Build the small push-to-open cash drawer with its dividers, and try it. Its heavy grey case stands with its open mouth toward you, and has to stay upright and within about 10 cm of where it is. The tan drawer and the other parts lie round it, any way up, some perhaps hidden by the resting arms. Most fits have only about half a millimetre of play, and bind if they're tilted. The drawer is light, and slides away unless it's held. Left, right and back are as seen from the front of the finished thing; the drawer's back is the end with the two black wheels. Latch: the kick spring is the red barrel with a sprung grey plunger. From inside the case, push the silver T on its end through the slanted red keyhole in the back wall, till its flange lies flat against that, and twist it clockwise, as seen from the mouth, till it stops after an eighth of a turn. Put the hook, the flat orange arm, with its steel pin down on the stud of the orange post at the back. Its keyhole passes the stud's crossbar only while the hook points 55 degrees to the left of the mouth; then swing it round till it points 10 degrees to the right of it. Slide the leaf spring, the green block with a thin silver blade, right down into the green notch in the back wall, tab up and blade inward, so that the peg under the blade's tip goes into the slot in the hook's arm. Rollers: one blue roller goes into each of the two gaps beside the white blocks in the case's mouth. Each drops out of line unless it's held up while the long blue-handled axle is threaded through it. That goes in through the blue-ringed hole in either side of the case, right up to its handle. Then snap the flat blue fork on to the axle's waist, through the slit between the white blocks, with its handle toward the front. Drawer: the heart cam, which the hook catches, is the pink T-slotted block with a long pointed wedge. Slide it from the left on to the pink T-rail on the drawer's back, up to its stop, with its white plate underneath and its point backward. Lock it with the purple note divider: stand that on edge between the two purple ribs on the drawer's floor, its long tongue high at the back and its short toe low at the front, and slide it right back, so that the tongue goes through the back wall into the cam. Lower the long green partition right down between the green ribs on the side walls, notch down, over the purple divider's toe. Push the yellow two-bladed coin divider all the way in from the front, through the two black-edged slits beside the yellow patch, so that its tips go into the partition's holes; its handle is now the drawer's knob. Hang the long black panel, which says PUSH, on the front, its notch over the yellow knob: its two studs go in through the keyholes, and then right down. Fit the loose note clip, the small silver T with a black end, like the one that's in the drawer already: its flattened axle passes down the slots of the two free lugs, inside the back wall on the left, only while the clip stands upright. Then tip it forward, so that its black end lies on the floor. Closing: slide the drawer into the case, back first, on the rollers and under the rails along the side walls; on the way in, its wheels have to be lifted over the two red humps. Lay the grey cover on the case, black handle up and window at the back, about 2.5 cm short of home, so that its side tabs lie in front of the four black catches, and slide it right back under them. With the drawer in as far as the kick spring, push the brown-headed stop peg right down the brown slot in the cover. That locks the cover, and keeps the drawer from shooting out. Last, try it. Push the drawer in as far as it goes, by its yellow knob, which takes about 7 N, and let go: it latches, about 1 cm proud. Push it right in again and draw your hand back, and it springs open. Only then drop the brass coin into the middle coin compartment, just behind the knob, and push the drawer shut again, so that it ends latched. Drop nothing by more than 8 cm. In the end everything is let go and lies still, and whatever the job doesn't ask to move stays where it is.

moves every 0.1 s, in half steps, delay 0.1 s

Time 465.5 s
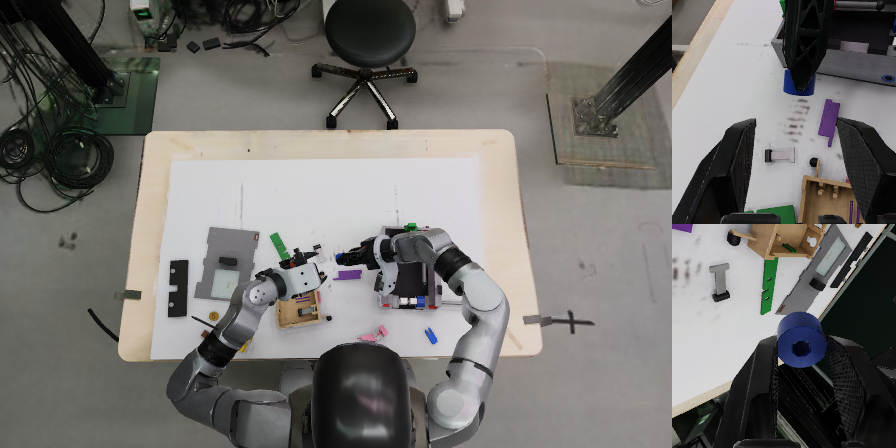C572 R505747313422562502445433451025e563694282 L498738308569557545534530411045e441716248

R502496506 L516496509506504504500
R502494506 L516494509506504502500
R502494506 L516494509506504504500
R500494506 L516496509504504504500
R502494506 L514494509504504502500
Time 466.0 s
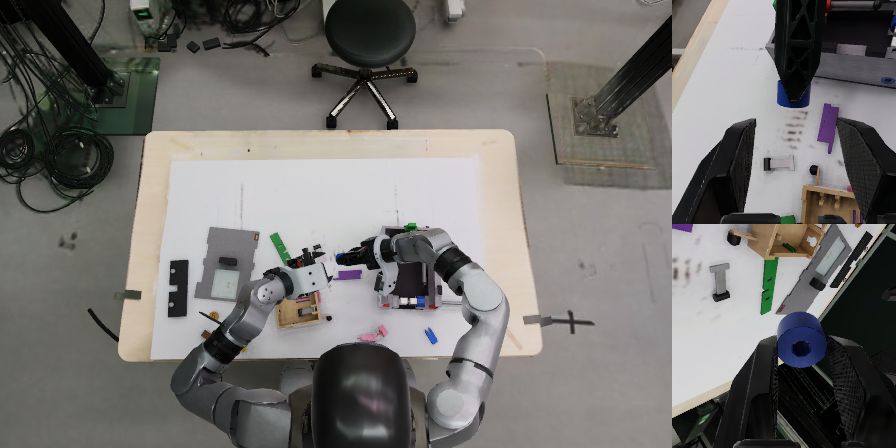C572 R506747314422562502445432451025e563694282 L501740308569558544531532410045e442716250

R502496506 L510494508
R500494506 L504492506
R502494506 L504488506
R502494506 L504488508506502500500
R502494506 L504488508506502500500
R502494506 L504488508
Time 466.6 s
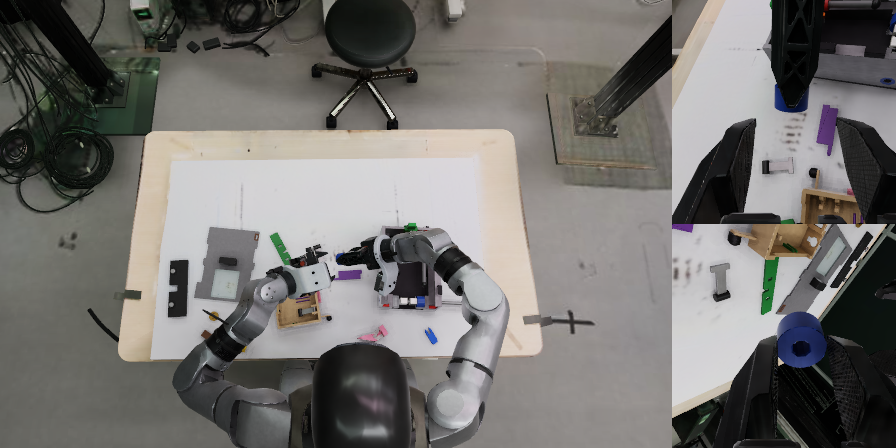C572 R506747314422562502445433451025e563694282 L502740309569558543530532410045e443717251

R502494506 L504490506
R502494506 L504490506
R502494506 L504490506
R500494506 L504490506
R500496504 L504490506
R500496504 L504490506
R498496504 L504490506
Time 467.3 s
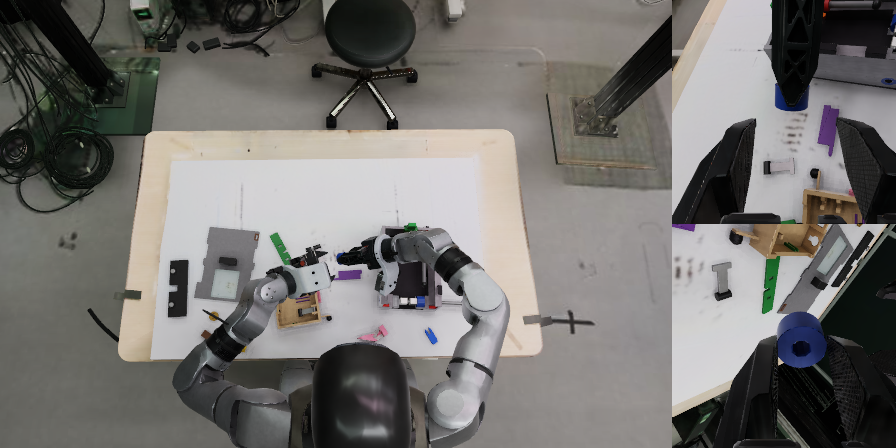C572 R506747314422563502445433451025e563694282 L502740309569558544530533410045e443717251

R500496504 L504492504
R498496504 L502496502
R498496502 L502496502
R498496504 L502496502
R498496502
R498496504
R498496502
R500496504
R498496502
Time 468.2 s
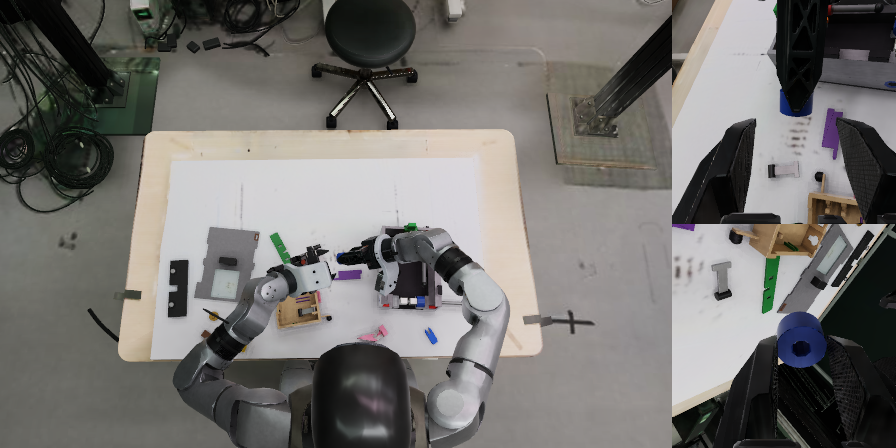C572 R506746314422562502445433451025e563694282 L502739310569557544529534411045e443717252

R498496502
R498496502 L510508506
R498496504 L519516511
R498496504 L514518509
R498496504 L510518510498498500500
R498496502 L512516509
R498496502 L515516511
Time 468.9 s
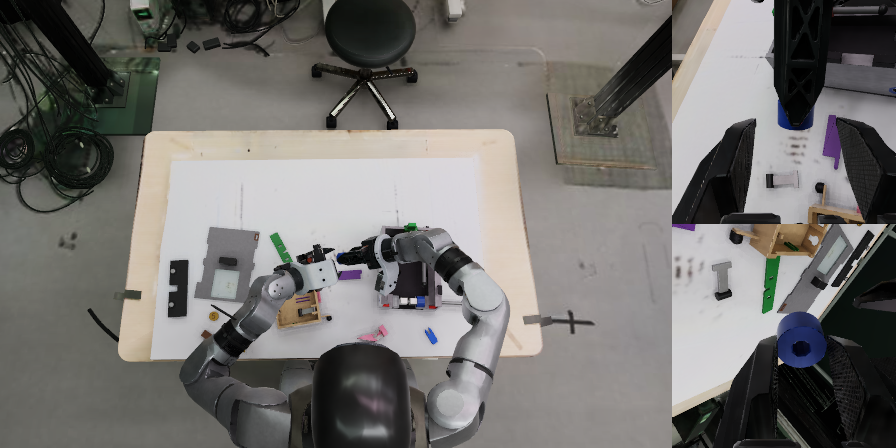C572 R506747314422562502445433451025e563694282 L506741311569557544529534411045e445718254

R498496502 L508512508
R498496504 L506508506
R498496502 L506508506
R498496502 L508508506
R498496502 L504506504
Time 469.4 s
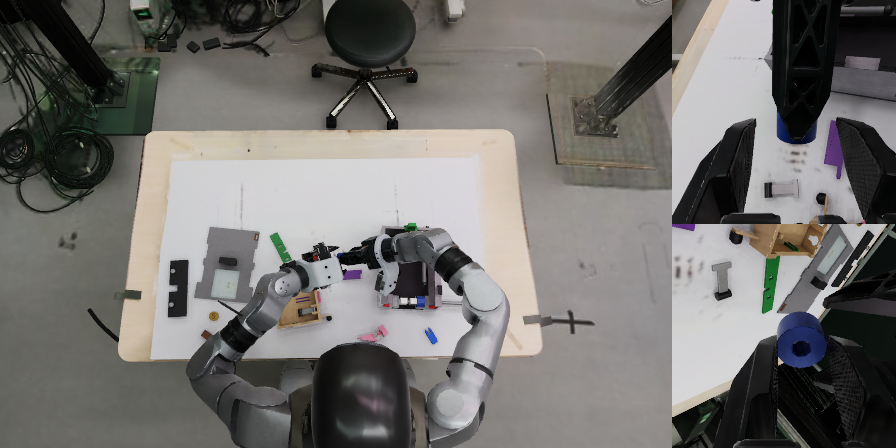C572 R506747314422562502445433451025e563694282 L508744313569557544530533411045e447719256

R498496504 L506506504
R498496504 L506506506
R498496504 L508506508
R498496502 L504504504
R498496502
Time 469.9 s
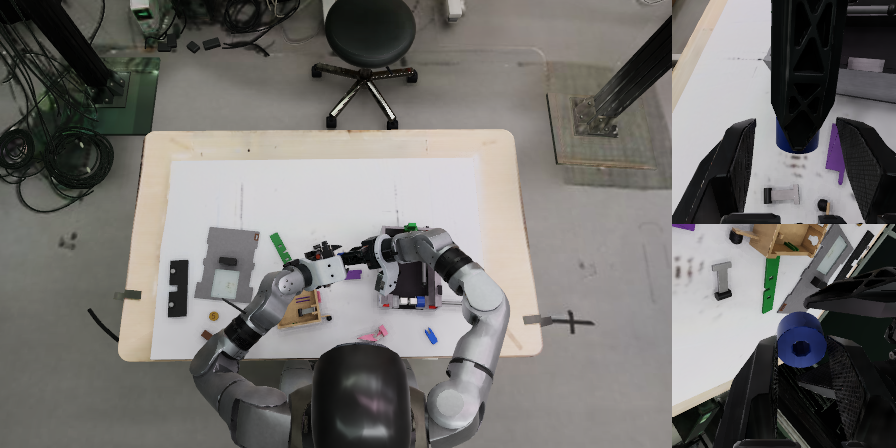C572 R506747314422562502445433451025e563694282 L509745314569557544530533411045e448720256

R498496502
R498496504
R498496504
R498496502
R498496502
R498496502
R498496502
R498496502
R498496504
R498496502
R498496502
R498496502 L500500500500498500460
R498496502 L500500502500498500460
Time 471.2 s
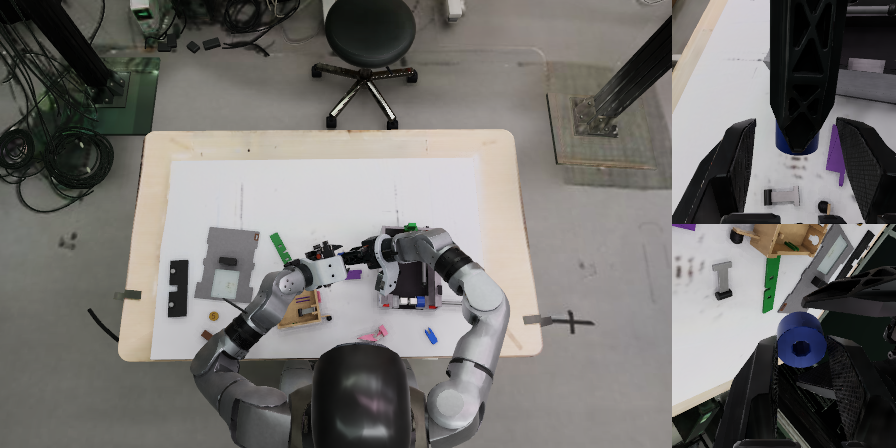C572 R506747314422563502445433451025e563694282 L510745314569557544530534411032e449720257

R498496502 L500500500498500500468
R498496502 L500500500498500500476
R498496502 L500500500498500500476
R498496502 L500500500500500500476
R498496502
R498496502
R498496502
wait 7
R498498500500500502514
R498498500500500502509
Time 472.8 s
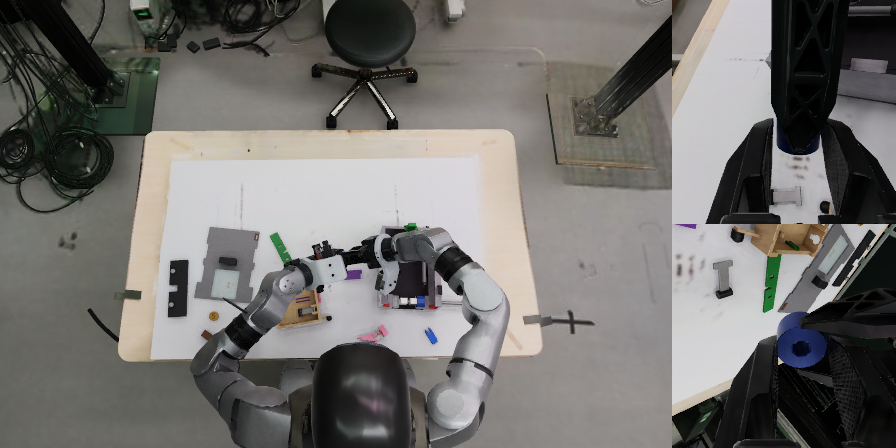C572 R506746314422563503444433451026e563694282 L510745314569557545530534411025e449720257

R498498500500500502507
hold
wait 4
R508494500
R516490499
R524486499500500498500
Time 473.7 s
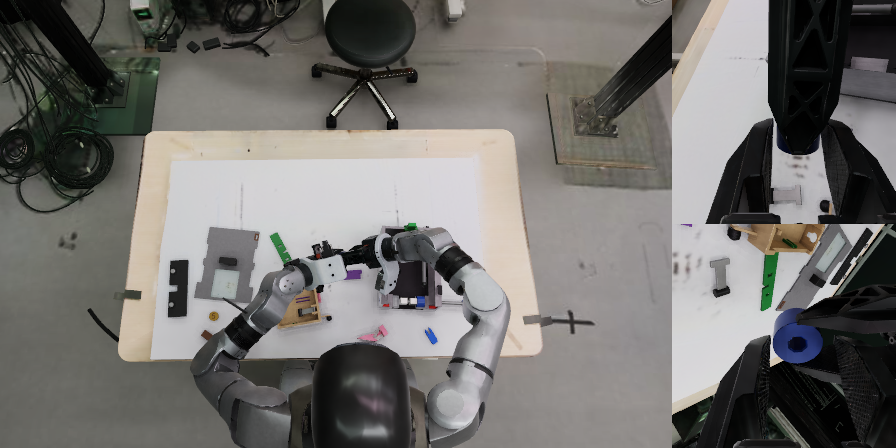C572 R506745314421562503445433451034e564693282 L509745314569557545530534411025e449720257

R524486495
R516492493
R508498494
R502502494
R504502496
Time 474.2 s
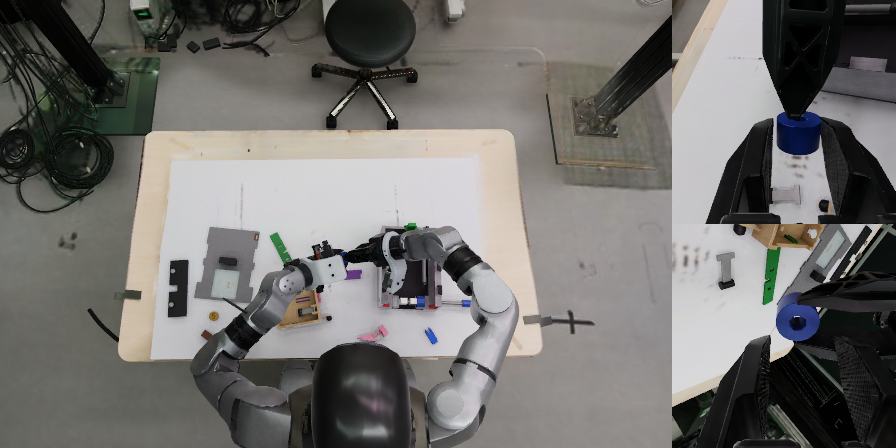C572 R509743315421562503445433450034e567691281 L509745314569557545530534411025e449720257

R504502496
R504502496
R504502496
R504502496
R504502496
R504504498
R504504498
R506504498
R504502496
R527488489496504500500
R553474483492510502500
R565472469482520511500
R558484455475524517500
R554490457473530521500
R544490460475528523500
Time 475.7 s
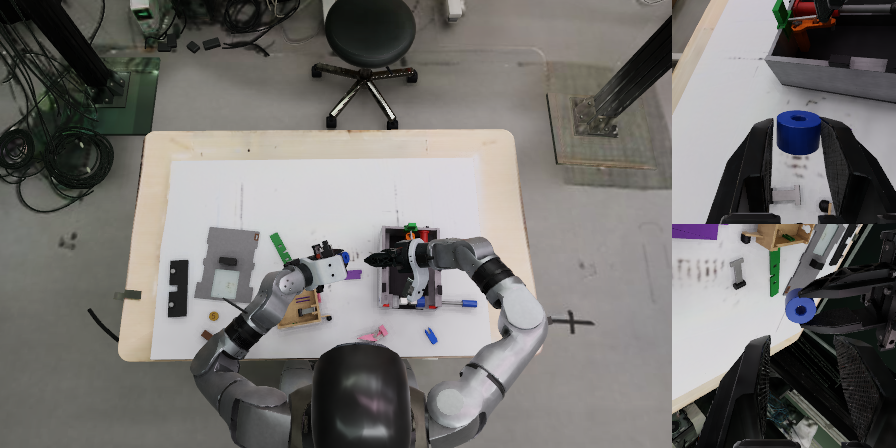C572 R522738311418557509444425464034e577688274 L509745314569557545530534411025e449720257

R542490466475530523500
R543490468475530523500
R545492470475532521500
R545494470475532521500
R541494470473532523500
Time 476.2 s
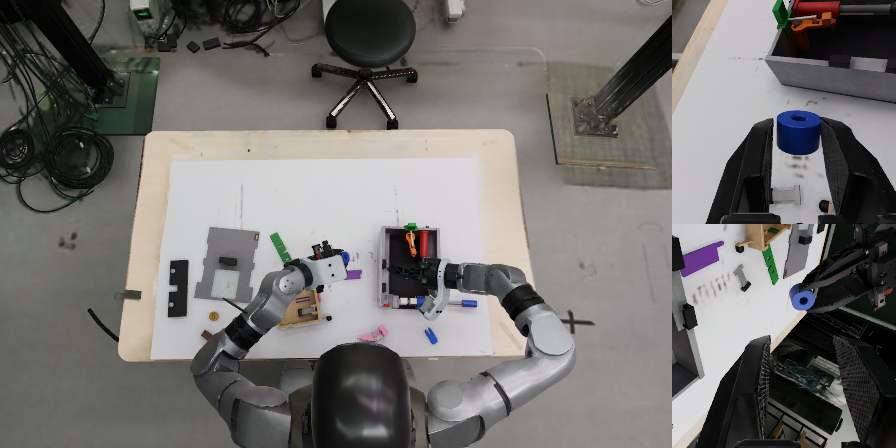C572 R532736304414546521452413491034e586687263 L509745314569557545530534411025e449720257

R541498470473532523500
R545500472473532521500
R543502470471532521500
R543502470471532523500
R543504468471532523500
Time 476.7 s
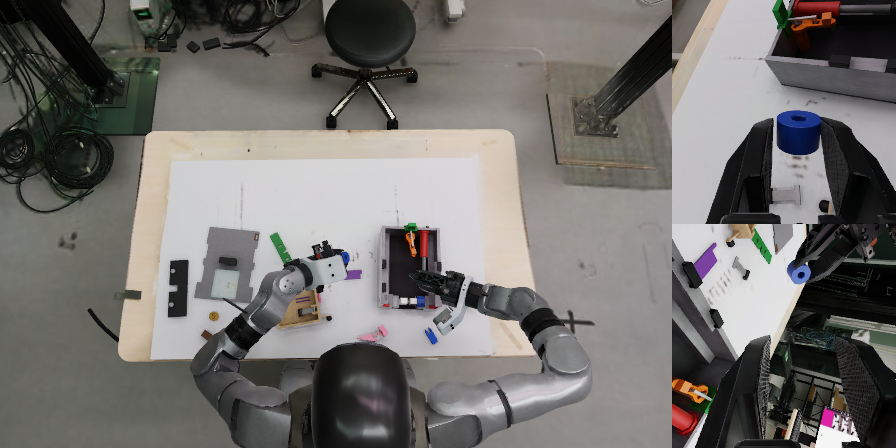C572 R542734300414535538470406518034e590684255 L509745314569557545530534411025e449720257

R543504468471532521500
R543504468469532522500
R539506470471530521500 L516476491500500510490
R535508472473526519500 L531452482501500518490
R533510474477524515500 L539440476499500524490
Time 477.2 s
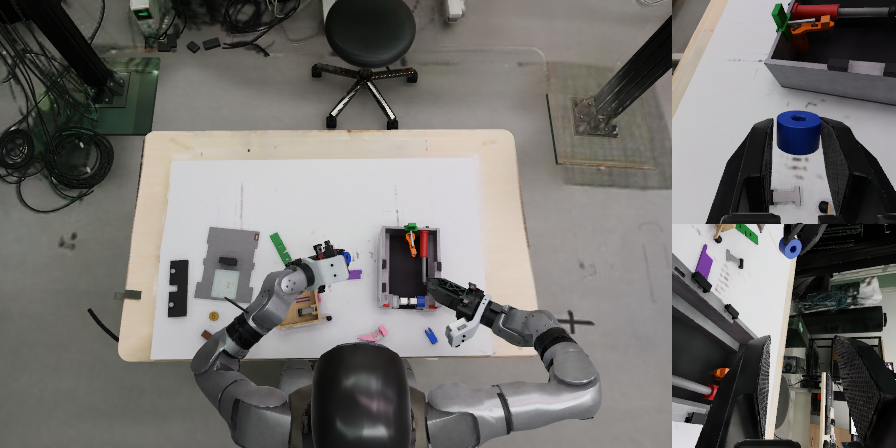C572 R550733296419528551492408537034e591682250 L513740313567559545527536411025e451718261

R537510472475526515500 L543462468500498532490
R539510470473530517500 L548480462498498540490
R531510475477522513500 L533498470498496534490
R531510475477522513500 L527520475500494538490
R535512472473526515500 L535534474500492540490
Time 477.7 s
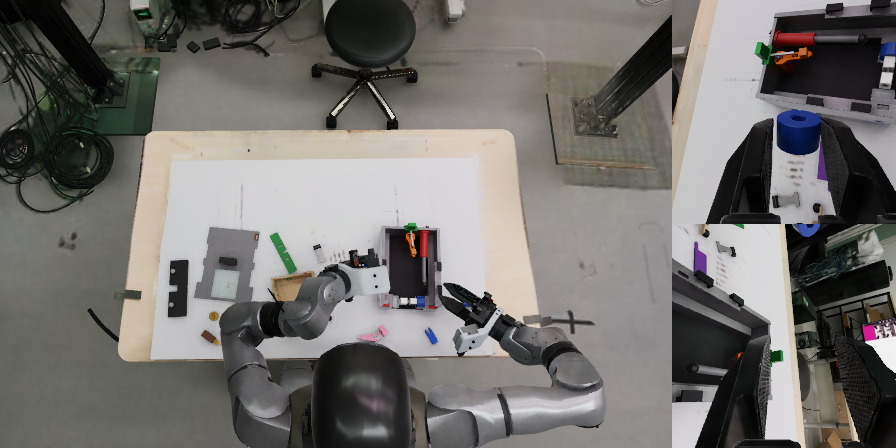C572 R555733294425526561508412547034e591681248 L523733307556571544517542411025e463712275

R531514473475522513500 L535528476500496534490
R529512475477522513500 L526548465492494534490e562440537
R529512475477522513500 L534560458492494534490
R531514473477522513500 L536560464496496532490
R531512473477522513500 L527566479499494530490
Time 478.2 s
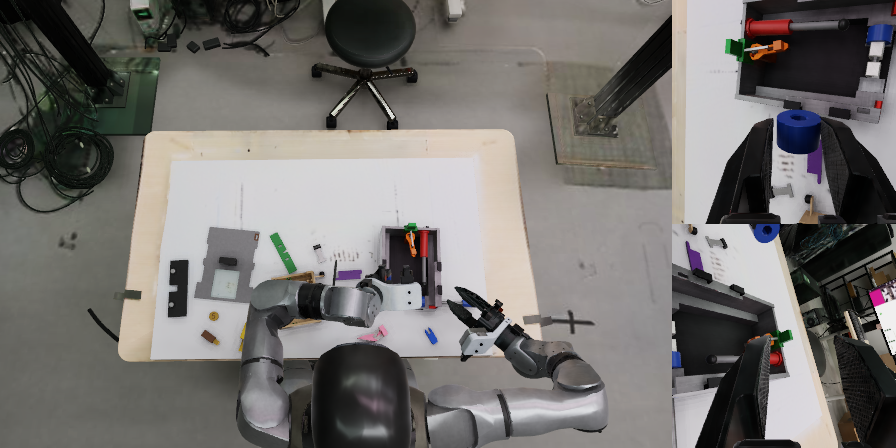C572 R561733292433526570527421555034e591680246 L535741299537581545505547412025e479703282

R531512473475524513500 L520570491501494530490
R531512473475524513500 L524572491503496526490e560492489
R531514471473524515500 L518574499505496524490e553490487
R529514469473524517500 L518580495503496520490
R529514471475522515500 L514576495501496518490
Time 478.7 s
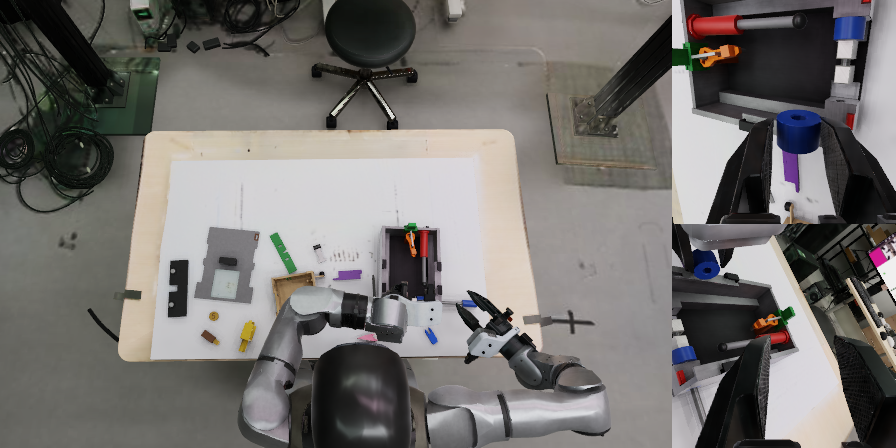C572 R565733290442527577543430558034e592680245 L540755296523586546498548412025e492703279

R533514470473526515500 L508564506505496512490
R537516468469530518500 L499558512504496508490
R538516466467534520500 L495536512
R535516468467534522500 L495516512
R535516468467536524500 L496504506
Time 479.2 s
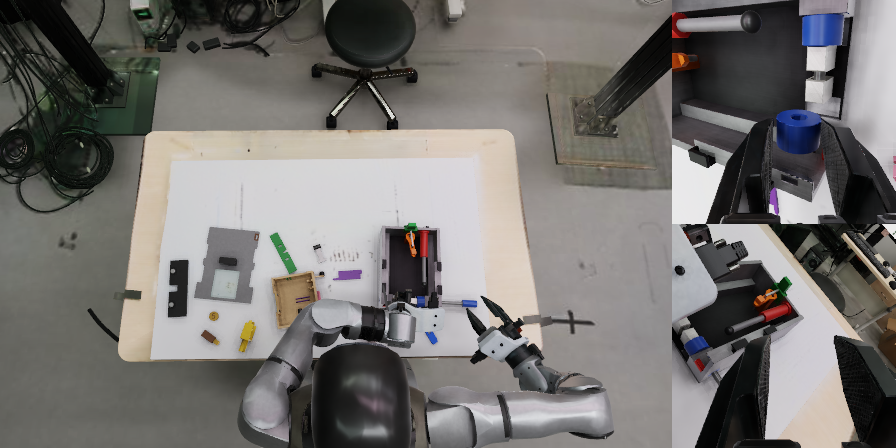C572 R572734288454532583563446556034e592679243 L542766295517587547496548412025e498706275

R535516468467536524500 L496502506
R534516466467536524500 L496502506
R532516466467536524500 L496502506
R531516469467536522500 L496500506
R529516471469532522500 L496500506
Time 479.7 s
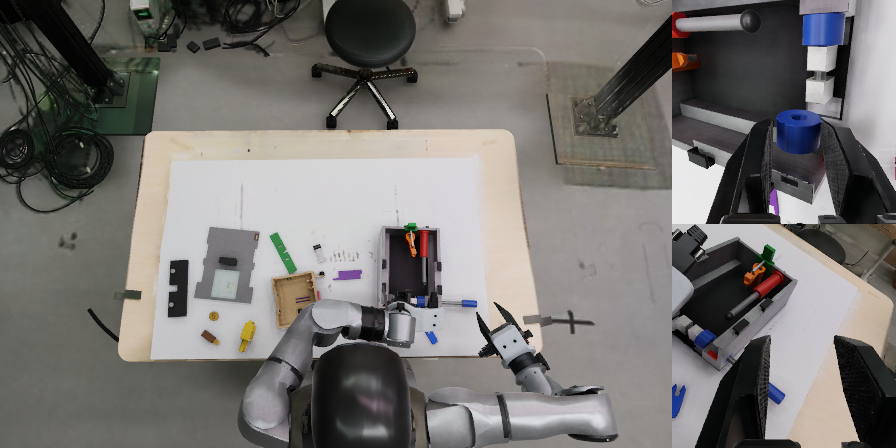C572 R578735286470542586585471544034e591677242 L542767295517587547496548413025e498706275

R523516471475524515500 L496500506
R519518473475522513500 L496500506
R517520471473524513500 L498500506
R517520473475524513500 L498500504
R515520477475524513500 L498500504
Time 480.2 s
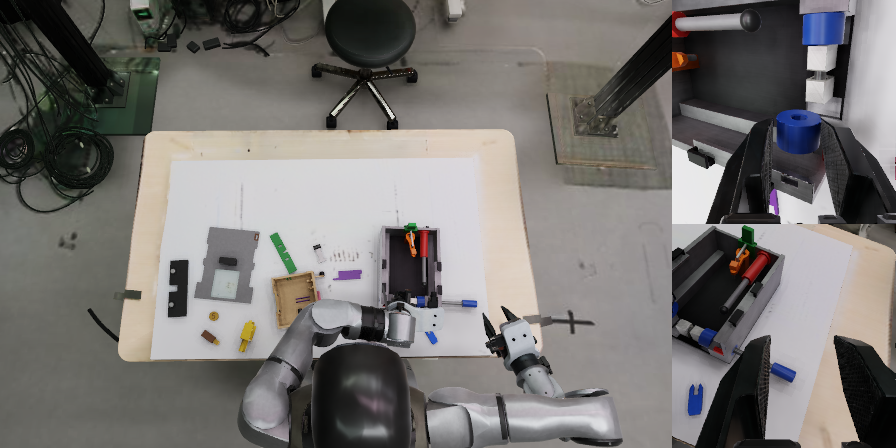C572 R581737285479550584594487531034e591674241 L541767295517587547496548413025e498706275

R511522479475526515500 L498500504
R509522480477524513500 L498500504
R505516480482514509500 L498500504
R507510478488506503500 L498500504
R505508478492502500500 L498500504
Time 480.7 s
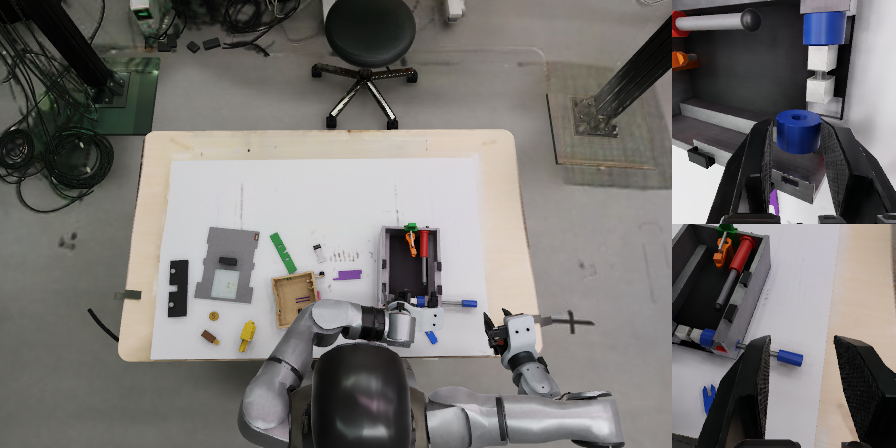C572 R582739285485556581598496520034e590672240 L541767295517587547496548413025e498706275

R505508480494502500500 L498500504
R505508480492502500500
R503508480492502500500
R503508478492502498500
R505508480494500498500
